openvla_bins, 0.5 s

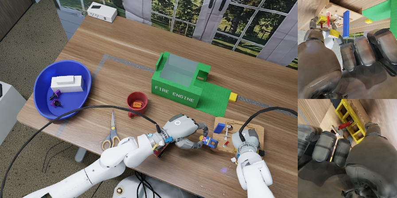R 367 197 1010, 46 47 75, -22 88 -41, 40, tips -59 -137 234, -56 -186 236, -23 -142 136, -2 -144 133, 17 -151 126. L 202 149 946, 61 40 68, 40 -90 18, 17, tips -75 150 217, -76 177 219, -45 148 126, -24 150 123, -4 157 116. Camera 1034, 0 -46 -89

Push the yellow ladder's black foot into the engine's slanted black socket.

126 121 114 127 128 129 0 130 124 127 129 131 127 128 128 128 128 128 128 128 128 128 85 135 123 154 129 153 0 128 128 128 128 128 128 128 128 128 128 128 128 128 128 128
